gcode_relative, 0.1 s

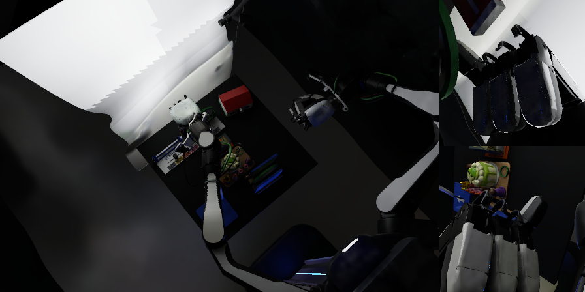R 407 -291 158, 34 4 -94, 11 -99 0, 26, tips 40 98 67, 43 45 73, 23 74 5, 38 72 -9, 49 71 -26. L 627 -5 101, 1 -58 -82, 100 -2 3, 6, tips 34 -88 71, 34 -55 72, 17 -76 7, 31 -76 -4, 42 -79 -24. Camera 215 248 1392, 21 -19 -96, -68 -74 0

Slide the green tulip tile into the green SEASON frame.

T1 G91 G1 X0.0 Y0.0 Z0.0 A0.0 B0.0 C0.0 S32.1
T2 G91 G1 X-0.8 Y-0.2 Z-2.9 A0.0 B0.0 C0.0 S0.0
